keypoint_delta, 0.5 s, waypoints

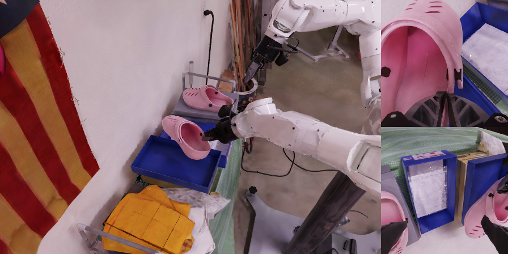R 213 531 810, -46 86 -24, -36 -42 -83, 87. L 56 663 616, -61 71 35, 76 41 50, 6. Camera 889, 0 70 72, 100 0 0

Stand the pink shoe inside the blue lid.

R500500500502501504499498496 L492508523480502455499510451
